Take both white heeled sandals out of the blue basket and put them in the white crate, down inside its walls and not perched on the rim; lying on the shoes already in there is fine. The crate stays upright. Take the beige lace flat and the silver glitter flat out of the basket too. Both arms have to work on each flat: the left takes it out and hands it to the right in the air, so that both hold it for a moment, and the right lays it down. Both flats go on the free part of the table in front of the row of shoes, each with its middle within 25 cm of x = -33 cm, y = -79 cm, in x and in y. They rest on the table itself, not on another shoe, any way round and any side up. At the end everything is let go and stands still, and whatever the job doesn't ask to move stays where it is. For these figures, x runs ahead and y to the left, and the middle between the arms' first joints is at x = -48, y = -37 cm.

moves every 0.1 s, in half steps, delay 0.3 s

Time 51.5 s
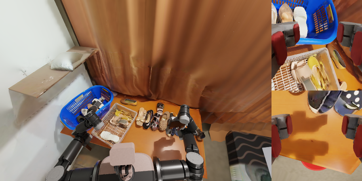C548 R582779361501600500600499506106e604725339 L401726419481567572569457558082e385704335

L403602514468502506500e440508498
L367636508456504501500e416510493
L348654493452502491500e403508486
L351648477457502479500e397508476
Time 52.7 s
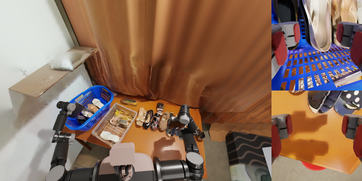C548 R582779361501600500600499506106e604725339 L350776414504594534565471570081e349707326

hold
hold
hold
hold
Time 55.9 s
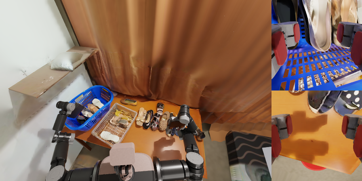C548 R582779361501600500600499506106e604725339 L350776414505594534565471570080e349707326

hold
hold
hold
hold
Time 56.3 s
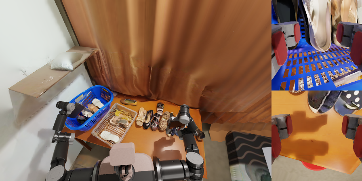C548 R582779361501600500600499506106e604725339 L350776414505594534565471570081e349707326

hold
hold
hold
hold
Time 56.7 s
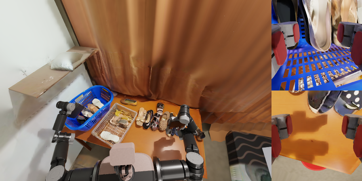C548 R582779361501600500600499506106e604725339 L350776414505594534565471570082e349707326

hold
hold
hold
hold
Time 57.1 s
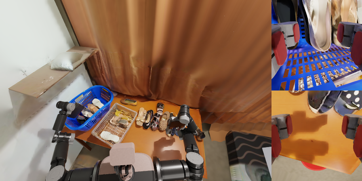C548 R582779361501600500600499506106e604725339 L350776414505594534565471570079e349707326

hold
hold
hold
hold
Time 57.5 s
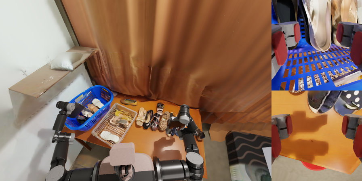C548 R582779361501600500600499506106e604725339 L350776414505594534565471570081e349707326

hold
hold
hold
hold
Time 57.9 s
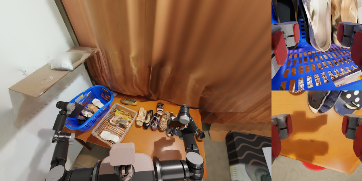C548 R582779361501600500600499506106e604725339 L350776414505594534565471570082e349707326

L503520510e506508502
L508564533500494498500e515524509
L511598541500490496500e523534511
L508584527500494498500e518532507
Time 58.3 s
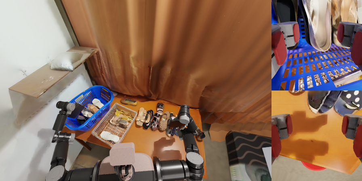C548 R582779361501600500600499506106e604725339 L351777416506594535565470570080e350708327

L503540508e506518502
L500508502
hold
hold
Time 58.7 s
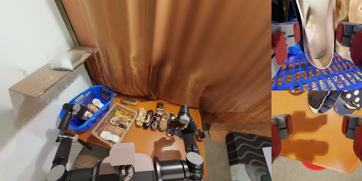C548 R582779361501600500600499506106e604725339 L352792421506594535561469573080e353711328

hold
hold
hold
hold
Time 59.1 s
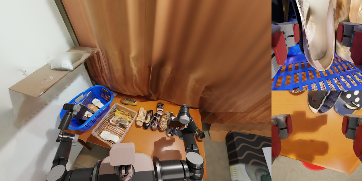C548 R582779361501600500600499506106e604725339 L352793422505594535561469573082e353712328

hold
hold
hold
hold
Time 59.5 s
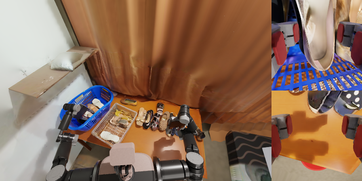C548 R582779361501600500600499506106e604725339 L352793422505594535561469573081e353712328

hold
hold
hold
hold
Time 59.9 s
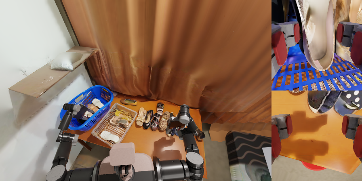C548 R582779361501600500600499506106e604725339 L352793422505594535561469573080e353712328

hold
hold
hold
hold
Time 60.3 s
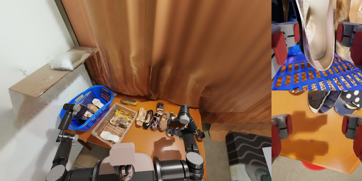C548 R582779361501600500600499506106e604725339 L352793422505594535561469573082e353712328

hold
hold
hold
hold
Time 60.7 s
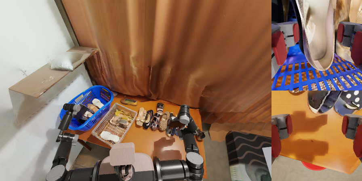C548 R582779361501600500600499506106e604725339 L352793422505594535561469573080e353712328

hold
hold
hold
hold
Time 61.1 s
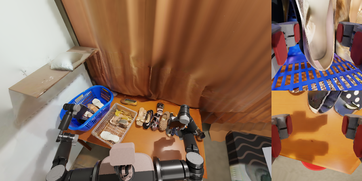C548 R582779361501600500600499506106e604725339 L352793422505594535561469573080e353712328

hold
hold
hold
hold
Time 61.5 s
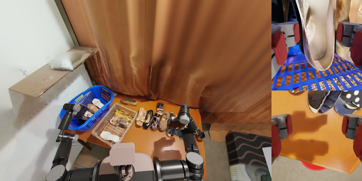C548 R582779361501600500600499506106e604725339 L352793422505594535561469573082e353712328

hold
hold
hold
hold
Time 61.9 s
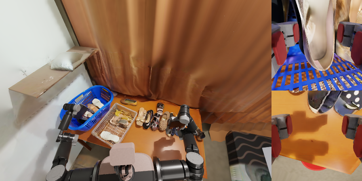C548 R582779361501600500600499506106e604725339 L352793422505594535561469573082e353712328

hold
hold
hold
hold
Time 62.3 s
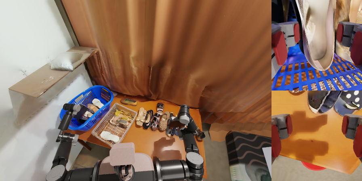C548 R582779361501600500600499506106e604725339 L352793422505594535561469573080e353712328

hold
hold
hold
hold
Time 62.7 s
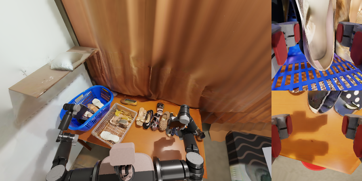C548 R582779361501600500600499506106e604725339 L352793422505594535561469573083e353712328

hold
hold
hold
hold
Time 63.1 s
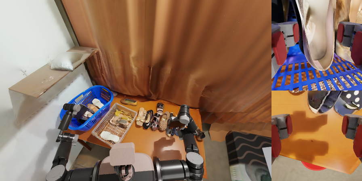C548 R582779361501600500600499506106e604725339 L352793422505594535561469573082e353712328

hold
hold
hold
hold
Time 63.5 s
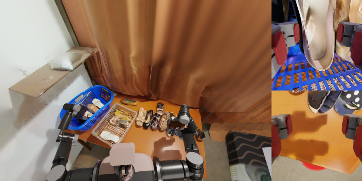C548 R582779361501600500600499506106e604725339 L352793422505594535561469573080e353712328

hold
hold
hold
hold
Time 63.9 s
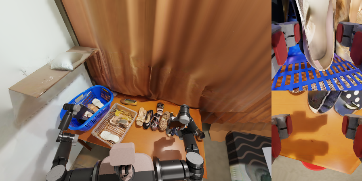C548 R582779361501600500600499506106e604725339 L352793422505594535561469573081e353712328

hold
L500500500500500500460
L502500500500500500460
L500500500500500500460
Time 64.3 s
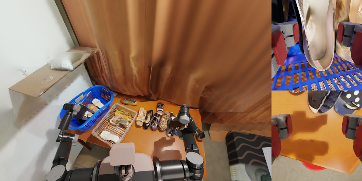C548 R582779361501600500600499506106e604725339 L352793422505594535561469573082e353712328

L500502500500500500469
L500500500500500500470
L500500500500500500470
L500500500500500500470
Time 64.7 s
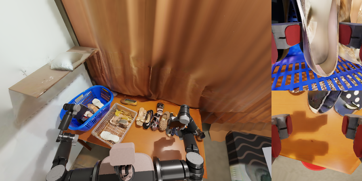C548 R582779361501600500600499506106e604725339 L352793421505594535561470573039e353711328

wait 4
L498486498
L496472498
L496450500502502502490
L498434502504504504490
L506412506507510510490
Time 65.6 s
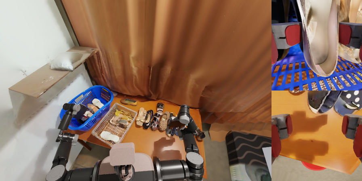C548 R582779361501600500600499506106e604725339 L352791421505594535561470573039e353710328

L513396509511514517490
L521394513513518521490
L529398516515522523490
L535408518516524525490
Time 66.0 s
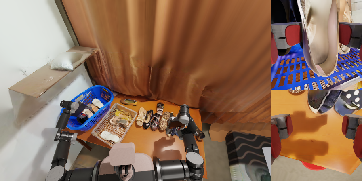C548 R582779361501600500600499506106e604725339 L353776421502593538567471568039e353705328

L535416520516522525490e525498510
L537426518514522525490e531502512
L543430519514524525490
L539438518515522523490
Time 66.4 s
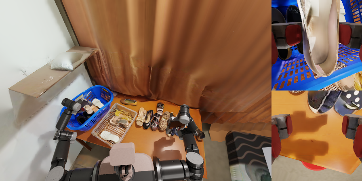C548 R582779361501600500600499506106e604725339 L358755425492587548581477554039e355702329

L535444518515520521490
L527458514511516517490
L521470509507512514490e524512507
L510486505503506508490e522512507
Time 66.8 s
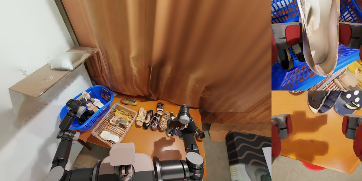C548 R582779361501600500600499506106e604725339 L367740429486579560593489536039e360702331

L506498502
hold
hold
hold
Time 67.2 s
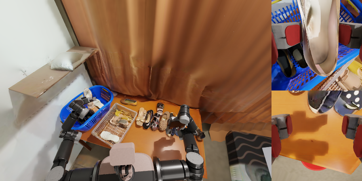C548 R582779361501600500600499506106e604725339 L370736430484576563595494530039e363702332

hold
L536504496498508500490e508502502
L629520480494532500490e528504508
L742540443488560503490e553508513
L818554386484584507490e579508515
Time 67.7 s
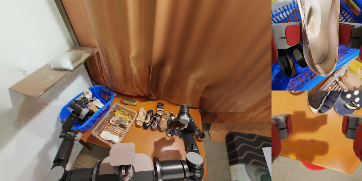C548 R582779361501600500600499506106e604725339 L371737430485576563595494529039e365703333

L695534418490554505490e552506509
L694538378487562509490e558504506
L760560282483592515490e586506503
L668538344489562509490e558506502
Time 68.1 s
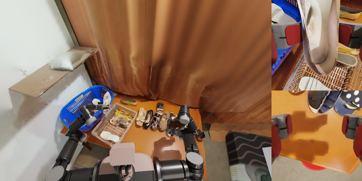C548 R582779361501600500600499506106e604725339 L418744416509581558599498487039e375704334

L618536339491558511490e554504497
L632546276489580517490e571502492
L602542282491576517490e569500490
L544526369497544512490e543500493
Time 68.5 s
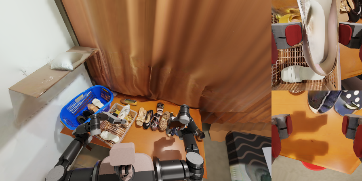C548 R582779361501600500600499506106e604725339 L460754378528588538578502437039e389705335

L515508451500516504490e516500497
L502502492
hold
hold
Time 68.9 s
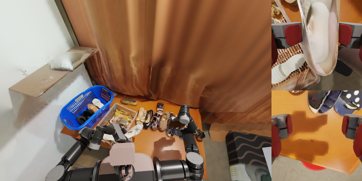C548 R582779361501600500600499506106e604725339 L474760347532592523549505413039e398705334

hold
R494498502500502502500e498498502
R476494504500506504500e492494505
R453488509500514508500e483486511
R431480514499520512500e475480514
R413470517497524514500e467472518
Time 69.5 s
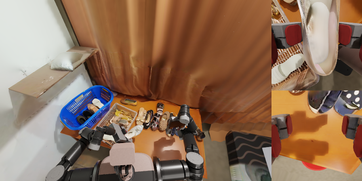C548 R581778362500600500600500504106e603725339 L474760346532592523548505413039e398705333

R397462516495528516500e461466520
R385456513493532518500e455460519
R379448510491536517500e453456517
R375442504491536517500e449452515
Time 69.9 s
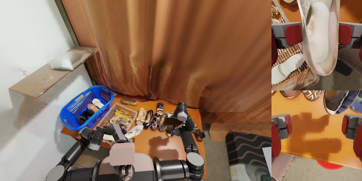C548 R562772365489599499598511484106e597719343 L474760346532592523548505413039e398705333

R374440498489536515500e447450511
R374438492487538513500e447446507
R383438487485536511500e448444503
R391440483485534511500e450446499
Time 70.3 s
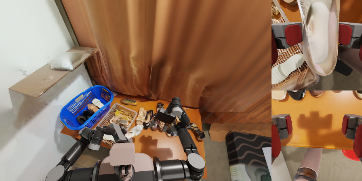C548 R539762366477597497589520460106e588710346 L474760346532592523548505413039e398705333

R399444482485534509500e454450495
R411452480488530505500e456454491
R425460481490526503500e462460492
R439468482490520503500e471468490
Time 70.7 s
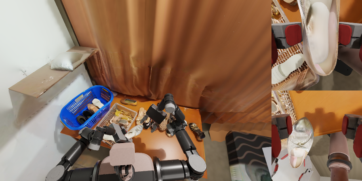C548 R512748363466594494570521431106e576698346 L474760346532592523548505413039e398705333

R457476487492514503500e478478493
R476486493496510502500e488488495
R492496498e496496498
R498500500
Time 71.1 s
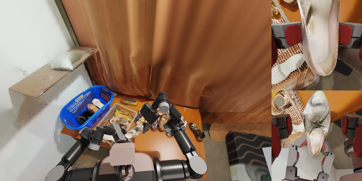C548 R499741360463592492557517420106e570691345 L474760346532592523548505413039e398705333

hold
hold
hold
R492526501500502498500e498520504
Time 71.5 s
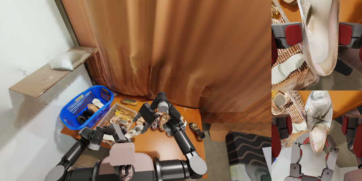C548 R498741359462592492555516418106e569692344 L474760346532592523548505413039e398705333

R470584500500506498500e493570512
R453622483e491606511
R458600469498502502500e492590505
R481544481e496542500
R496510496
hold
